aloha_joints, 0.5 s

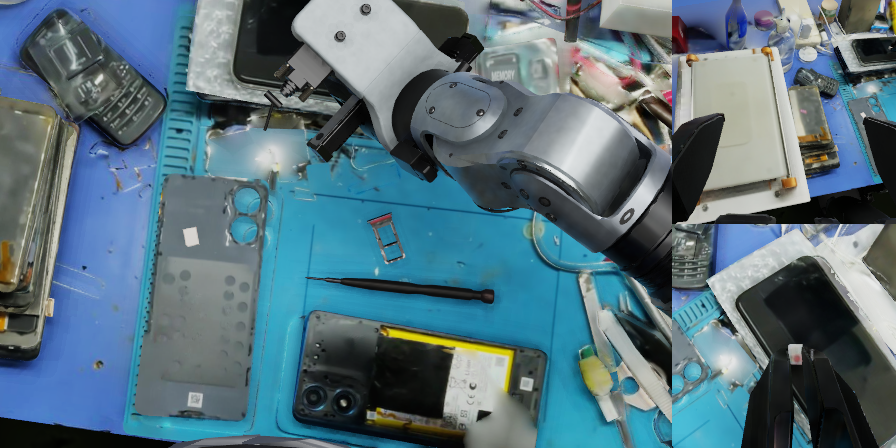R joints -67 -40 47 -4 74 58 -9, 318 -10 79, 40 49 -77, 74 -67 -4, 7. L joints 61 56 110 -32 -83 63 -47, 150 288 272, 77 -27 -58, -32 -95 2, 82. Camera 147 -5 860, 9 -1 -100, 2 -100 1
[1.056, 0.979, 1.916, -0.552, -1.455, 1.099, -0.816, 1.00, -1.169, -0.704, 0.815, -0.066, 1.284, 1.004, -0.151, 0.08]

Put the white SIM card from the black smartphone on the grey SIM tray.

[1.056, 0.979, 1.916, -0.552, -1.455, 1.099, -0.816, 1.00, -1.179, -0.707, 0.806, -0.072, 1.281, 0.987, -0.150, 0.04]
